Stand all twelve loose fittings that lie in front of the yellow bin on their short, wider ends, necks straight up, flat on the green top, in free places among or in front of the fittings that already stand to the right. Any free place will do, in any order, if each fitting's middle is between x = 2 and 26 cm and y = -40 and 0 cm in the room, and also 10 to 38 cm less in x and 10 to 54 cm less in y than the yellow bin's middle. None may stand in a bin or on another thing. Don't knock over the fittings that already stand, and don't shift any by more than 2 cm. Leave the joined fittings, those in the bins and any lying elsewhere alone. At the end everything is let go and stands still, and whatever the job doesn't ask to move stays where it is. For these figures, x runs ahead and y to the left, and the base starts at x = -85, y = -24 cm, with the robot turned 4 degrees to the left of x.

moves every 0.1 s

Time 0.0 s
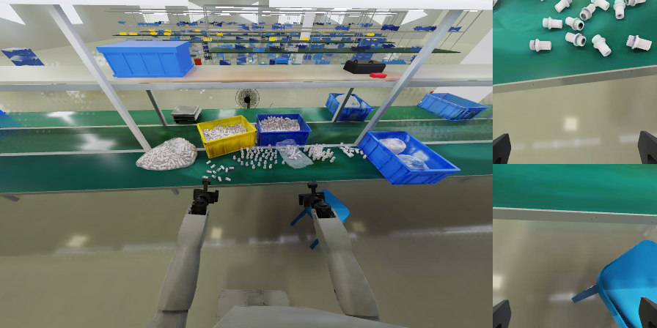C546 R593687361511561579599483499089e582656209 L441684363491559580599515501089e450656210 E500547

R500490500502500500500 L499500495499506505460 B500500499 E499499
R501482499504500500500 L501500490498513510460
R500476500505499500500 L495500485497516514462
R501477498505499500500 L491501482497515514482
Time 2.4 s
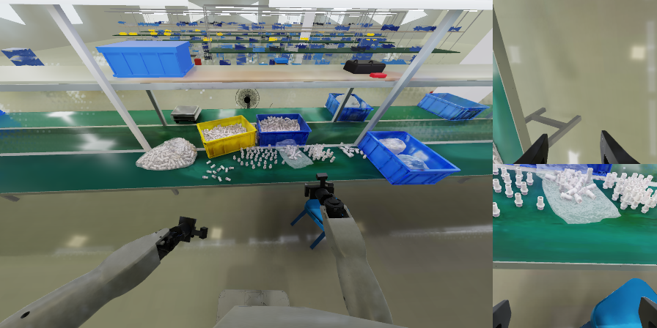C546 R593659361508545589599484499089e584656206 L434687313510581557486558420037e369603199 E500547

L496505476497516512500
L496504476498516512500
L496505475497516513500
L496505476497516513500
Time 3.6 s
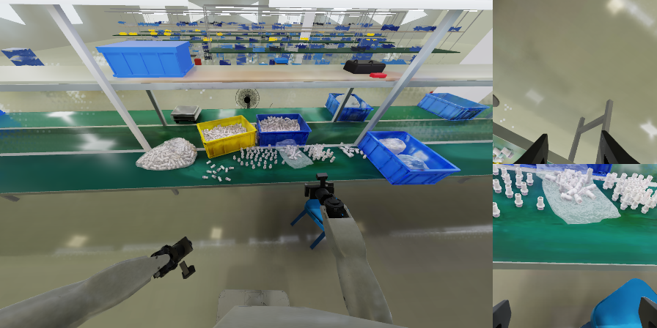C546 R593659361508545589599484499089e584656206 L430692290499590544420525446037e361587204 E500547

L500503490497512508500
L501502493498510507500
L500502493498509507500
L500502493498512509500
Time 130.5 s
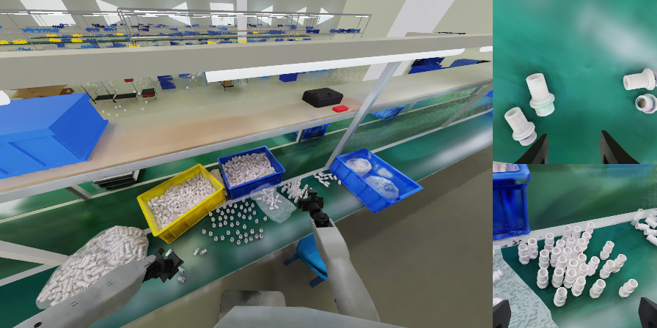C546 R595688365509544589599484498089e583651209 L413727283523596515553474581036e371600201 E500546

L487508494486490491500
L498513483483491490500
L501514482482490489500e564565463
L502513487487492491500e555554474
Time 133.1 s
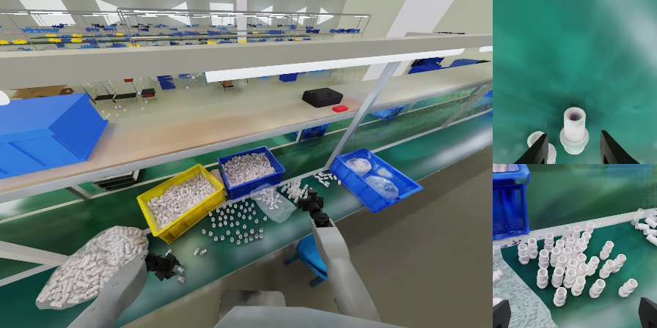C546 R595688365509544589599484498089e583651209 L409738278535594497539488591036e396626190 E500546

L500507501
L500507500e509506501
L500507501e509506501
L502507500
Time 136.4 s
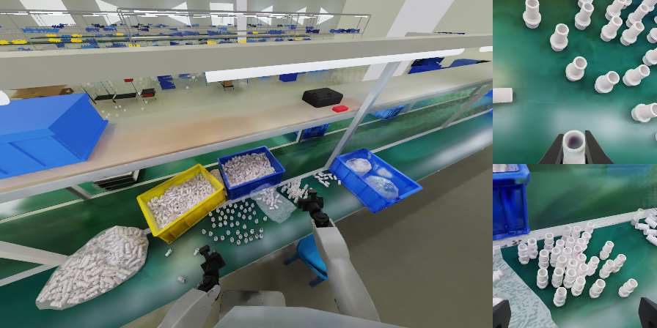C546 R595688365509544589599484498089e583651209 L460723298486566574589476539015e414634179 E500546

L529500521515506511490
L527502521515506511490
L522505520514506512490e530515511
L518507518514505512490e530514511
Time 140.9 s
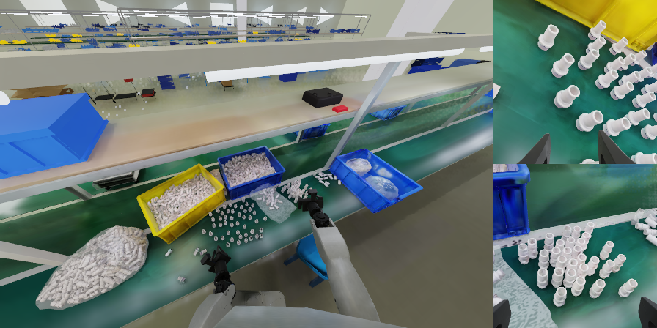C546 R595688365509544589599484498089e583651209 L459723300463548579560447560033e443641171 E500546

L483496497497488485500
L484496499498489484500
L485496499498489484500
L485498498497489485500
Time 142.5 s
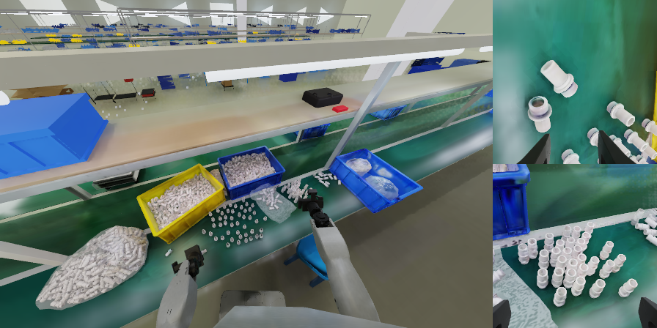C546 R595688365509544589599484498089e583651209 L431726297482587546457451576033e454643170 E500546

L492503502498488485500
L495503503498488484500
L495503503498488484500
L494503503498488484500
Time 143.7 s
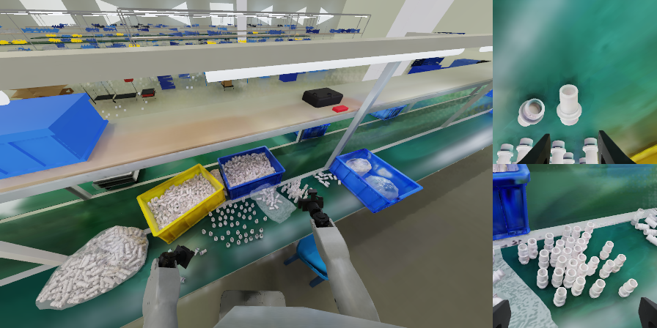C546 R595688365509544589599484498089e583651209 L424732297517592536410499545033e464649186 E500546

L505506503
L506506503
L501506502
L500505503
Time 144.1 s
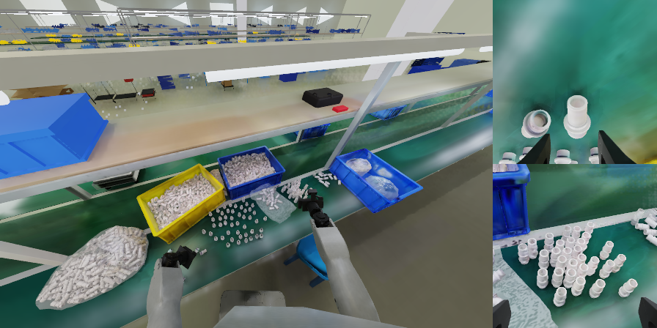C546 R595688365509544589599484498089e583651209 L426735297518592535411500545033e466649188 E500546

L500502503
L500500503
L499498503e504499504
L500498503e504499504
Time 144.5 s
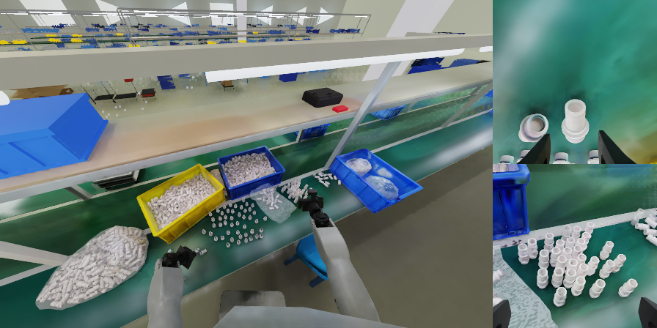C546 R595688365509544589599484498089e583651209 L425736297518592536411500545033e467649189 E500546

L500498503
L501498502
L500498502
L500498501
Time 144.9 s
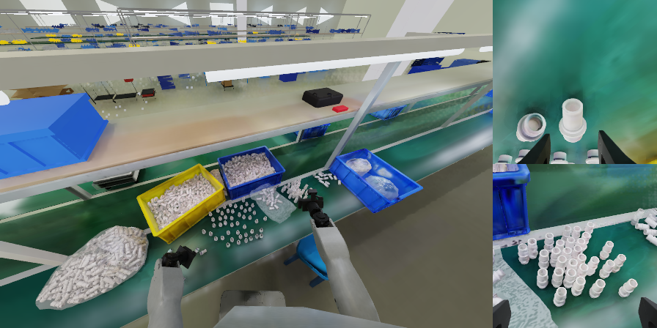C546 R595688365509544589599484498089e583651209 L425736297517592536411499545033e467649189 E500546

L499498501
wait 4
L500503501
L499507502
L499509502
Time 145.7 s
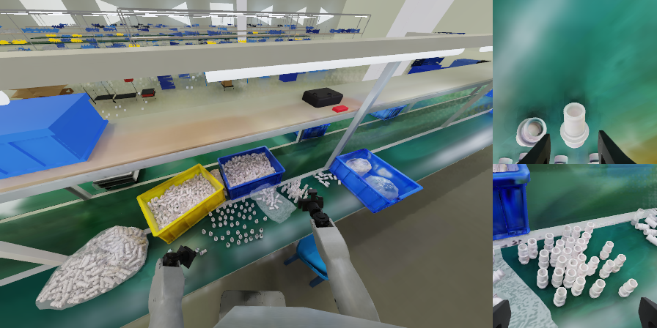C546 R595688365509544589599484498089e583651209 L426738298518591536411500545033e467650190 E500546

L499508501
L500507501
L500506500
L500506500
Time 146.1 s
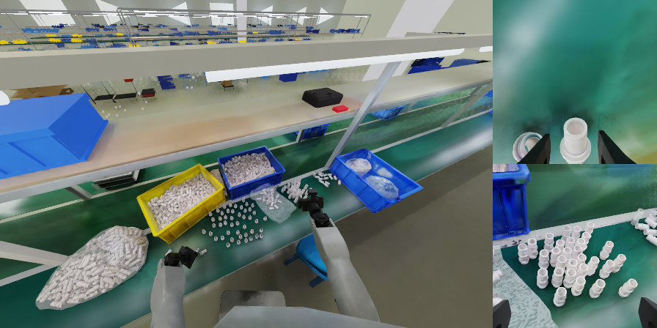C546 R595688365509544589599484498089e583651209 L426741298518591536411500545033e467650192 E500546

L499506501e506500508
L499504501e507500507
hold
L504499501
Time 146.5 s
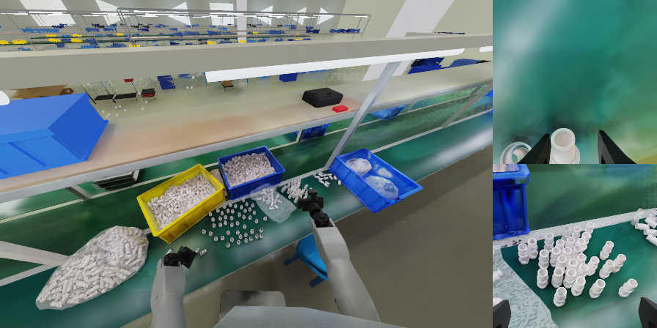C546 R595688365509544589599484498089e583651209 L424742298517592536410499545033e468650194 E500546

L503499499
hold
hold
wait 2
L500499500500500499467
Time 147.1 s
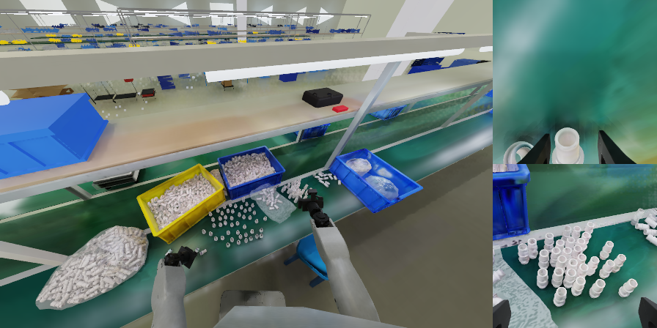C546 R595688365509544589599484498089e583651209 L425742298518591536411499545027e469650194 E500546

L500499500500500499467
L499499500501500500481
L499499500500500500487
L499491500500500500487
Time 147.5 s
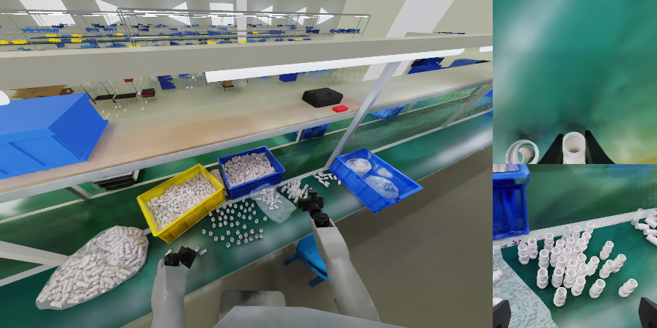C546 R595688365509544589599484498089e583651209 L425742298518591537411500545015e469650193 E500546

L499484500500500500487
L499481501502506507490
L500484499503511513490
L503486497504513515490
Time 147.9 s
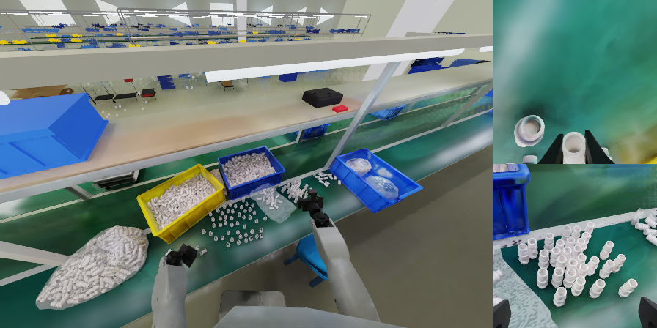C546 R595688365509544589599484498089e583651209 L427736299513592538416490553015e468649189 E500546

L503485496504512515490
L504485497504513515490e484492472
L506485498504513515490e479491473
L506487497503513516490
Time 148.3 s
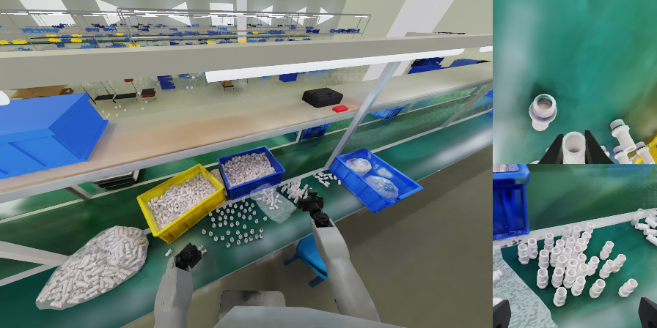C546 R595688365509544589599484498089e583651209 L431731299501591542432470566015e464647179 E500546

L505488497504513516490
L510490498504513515490
L512491498504513515490e479491481
L512491499504513515490e478491483
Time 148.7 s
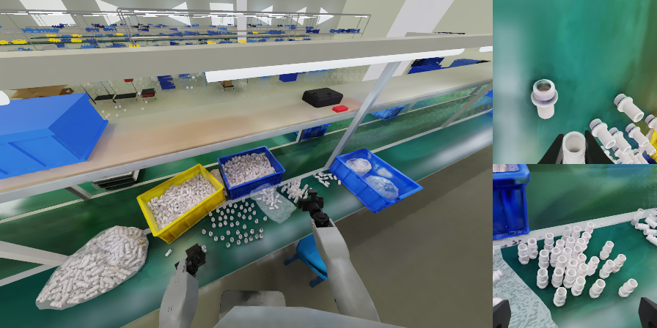C546 R595688365509544589599484498089e583651209 L437728299491587548453453575015e460644172 E500546

L508491498503513516490
L506492499504513516490
L511493500504513515490
L514494499504513514490
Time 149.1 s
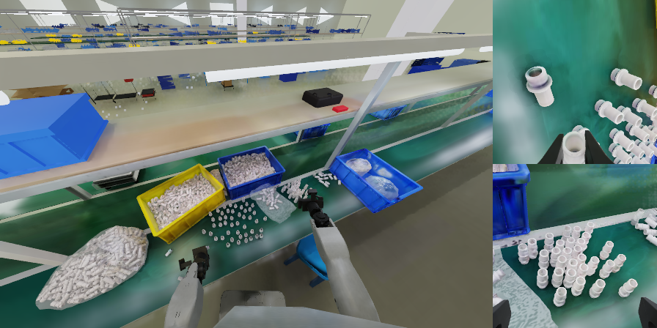C546 R595688365509544589599484498089e583651209 L442726299482581556479441578015e454642168 E500546

L512494500504513515490
L511494501504513515490
L512495501504513515490
L512495501504512515490
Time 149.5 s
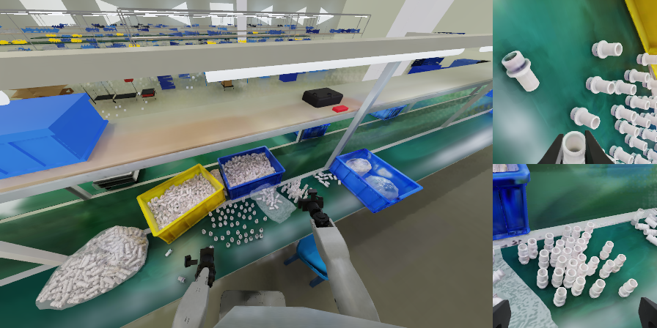C546 R595688365509544589599484498089e583651209 L448723300476573564506435576015e450640166 E500546

L512497501504512515490
L512498502504513515490
L512498503504513515490
L511498504504513515490
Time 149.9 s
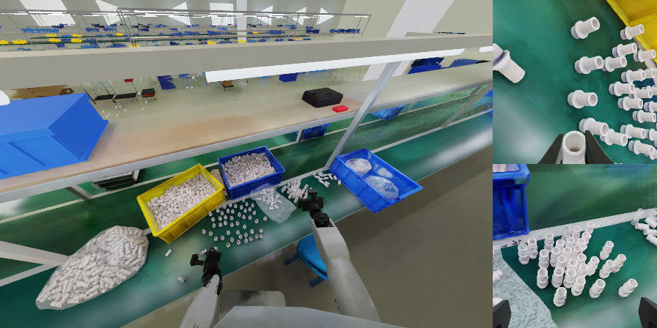C546 R595688365509544589599484498089e583651209 L454723300474564572533435569015e446640166 E500546

L512498507504513515490
L511499509504513516490
L511500510504513515490
L509500510504513515490
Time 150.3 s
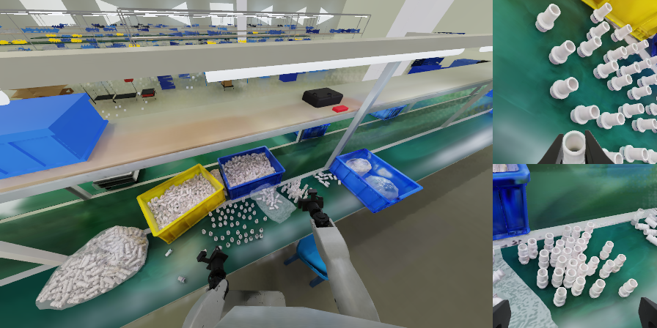C546 R595688365509544589599484498089e583651209 L460724303476555580558442557015e442641169 E500546

L508500510505513515490
L506502510505513515490
L504504509504512515490
L502504509504512515490
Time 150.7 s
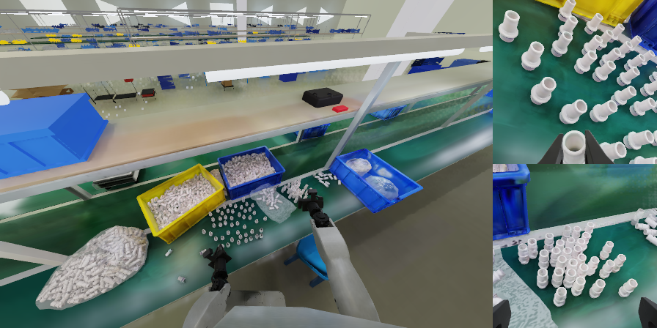C546 R595688365509544589599484498089e583651209 L464725306481545587578453541015e438642174 E500546

L502504508504513515490
L500504507504513515490
L499504506505513515490
L498505506505513515490
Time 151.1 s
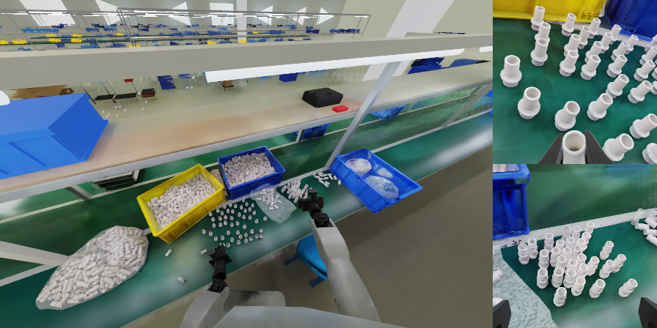C546 R595688365509544589599484498089e583651209 L465727308489536592592469523015e433642179 E500546

L498505505504513516490
L498504504504513516490
L497503504504513515490
L496503503504513515490
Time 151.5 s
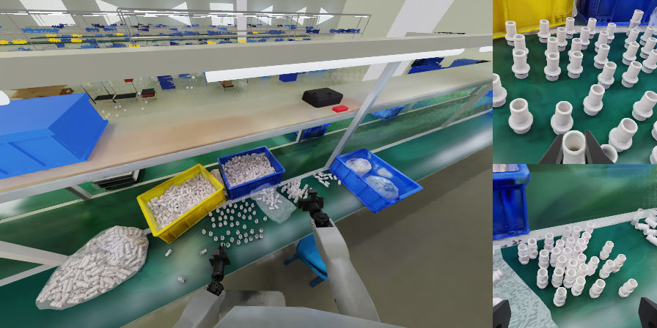C546 R595688365509544589599484498089e583651209 L467729308500530595599489503015e429642183 E500546

L495503503504512515490
L495505503503507509504
L496506502501502503500
L498506501
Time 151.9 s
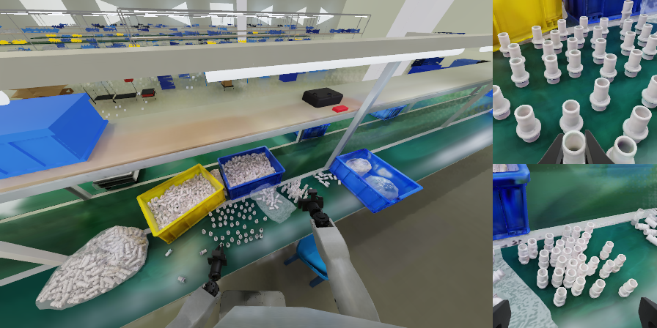C546 R595688365509544589599484498089e583651209 L464732309505527596600500495015e426642186 E500546

L500506501500500500490
L502507501
L502506501500500500504
L502503501
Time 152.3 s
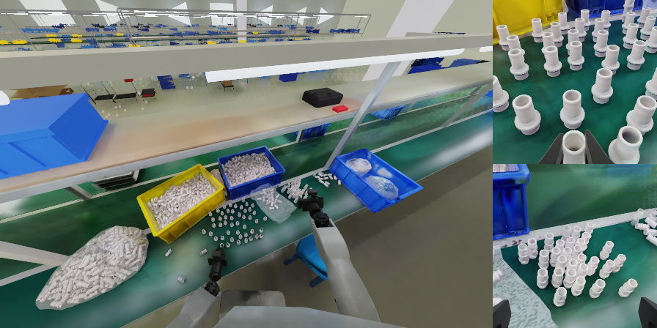C546 R595688365509544589599484498089e583651209 L464735309504527596600501495015e427643188 E500546

hold
L501499501500500499490
L501498501
L501498501500500500504
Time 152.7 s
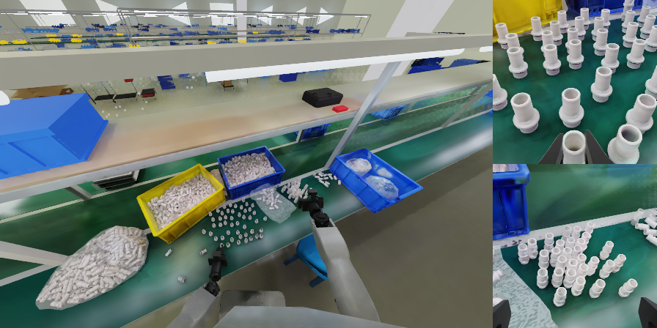C546 R595688365509544589599484498089e583651209 L464735309504528596600500495015e428643188 E500546

L501498501
hold
L501499501500501500490
hold
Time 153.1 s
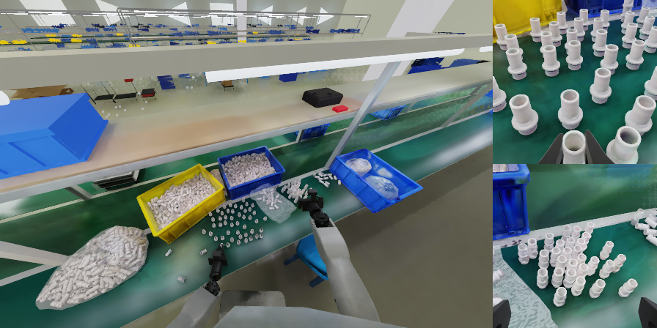C546 R595688365509544589599484498089e583651209 L465735309505527596600500495015e428643188 E500546

L499499500500500500504
hold
hold
L499499499500500500516
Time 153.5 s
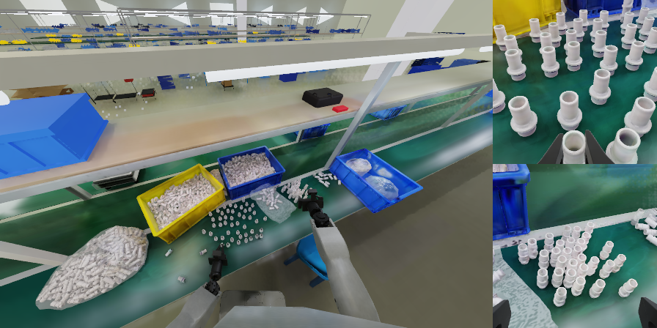C546 R595688365509544589599484498089e583651209 L465735310505527596600500495017e428643188 E500546

L500499499500500500516
L500499500500500500512
hold
L499494497
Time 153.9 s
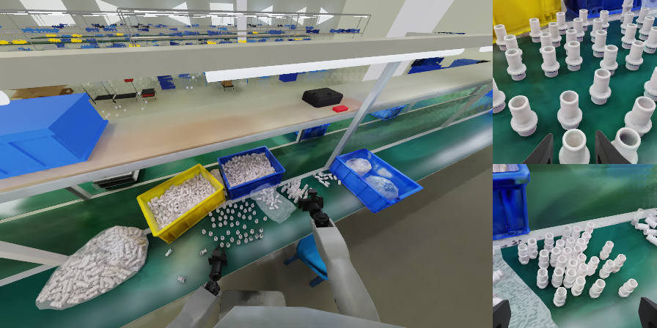C546 R595688365509544589599484498089e583651209 L465735310505527596600500495029e427643187 E500546

L498489493
L497483489497498497500
L492483484494496496500
L487482481490493493500
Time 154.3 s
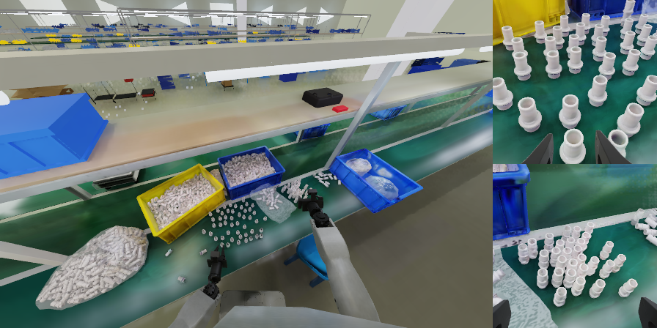C546 R595688365509544589599484498089e583651209 L464729306503532595600495499029e423640182 E500546

L484482479488492490500
L482483478487491489508
L481486478486491489508
L479489479486491489505
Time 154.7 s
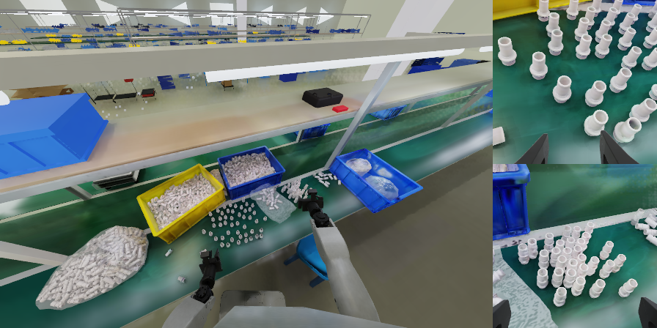C546 R595688365509544589599484498089e583651209 L456724298497550587597480515036e417633173 E500546

L478491480487491489500
L477493480487491489500
L477494480486492489500
L477496480486492490500
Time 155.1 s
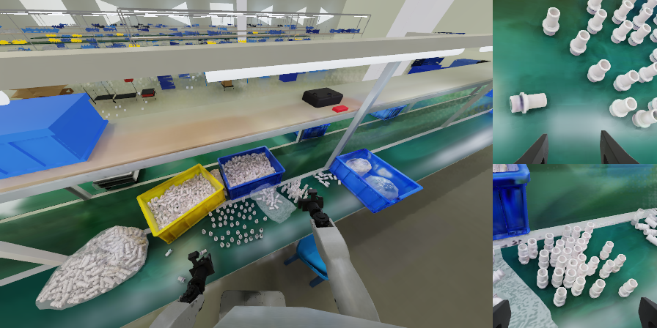C546 R595688365509544589599484498089e583651209 L447723291496566575590469532036e411627167 E500546

L476497481486491490500
L476498482486491489500
L477499482487491489500
L476500482487491490500
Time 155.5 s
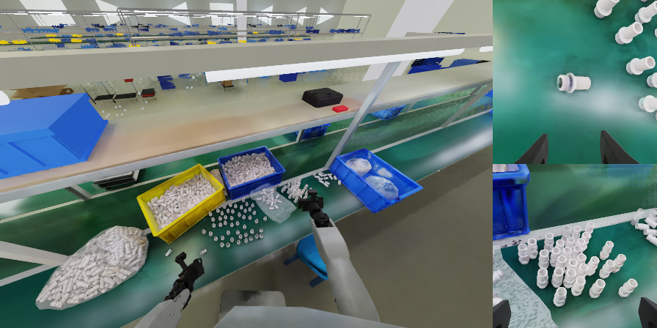C546 R595688365509544589599484498089e583651209 L437723284498580560579464551036e407623164 E500546

L477501482486491490500
L477502483486492489500
L476502484487492489500e488490501
L476504484487491490500
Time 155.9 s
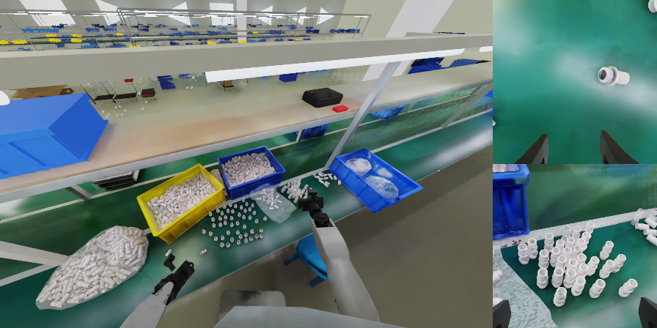C546 R595688365509544589599484498089e583651209 L428724278505590544565464567036e404620163 E500546

L475506483486491490500
L477507485486491489500
L481507487486491489500
L483507489486491490500
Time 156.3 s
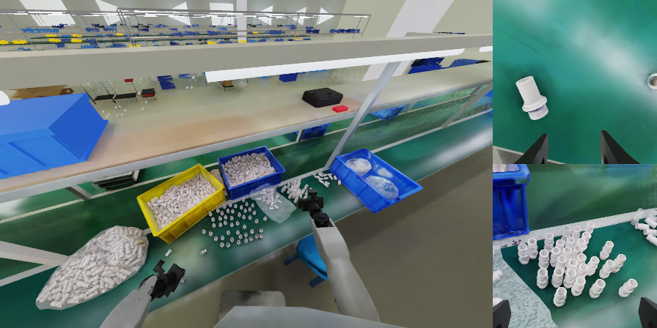C546 R595688365509544589599484498089e583651209 L419727271516596525550471582036e402619165 E500546

L486505494487491490500
L488504497487491489500
L490504497487491489500e495505517
L492504499487491489500e496506519
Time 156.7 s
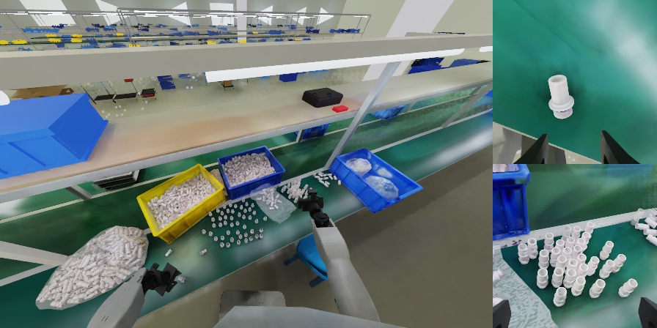C546 R595688365509544589599484498089e583651209 L415730268529595509534481592036e402622170 E500546

L492504500487491490500
L495505502493495494500
L498506504
L500506503
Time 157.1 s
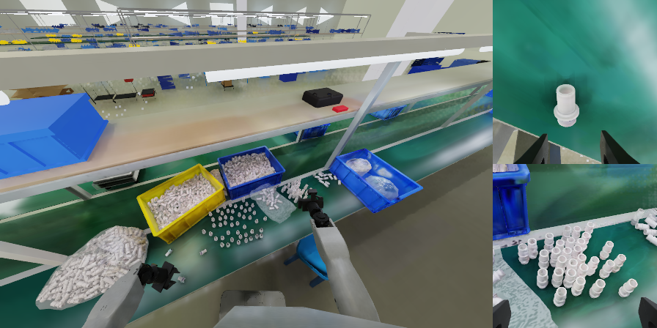C546 R595688365509544589599484498089e583651209 L413732269535594502527487595036e401624175 E500546

L500507500
L502507500
L502506502
L502503502
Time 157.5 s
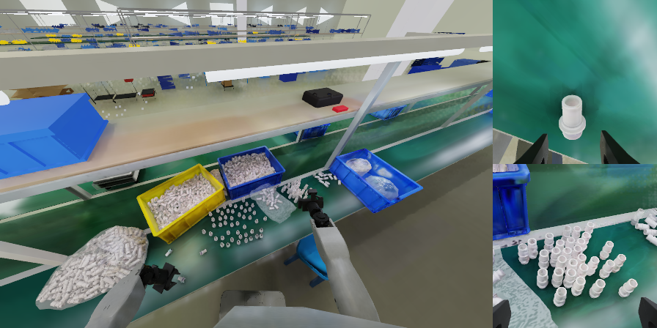C546 R595688365509544589599484498089e583651209 L413735268535594502527488595036e402625176 E500546

L501500502
hold
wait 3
L501504500
L501509500500499500500
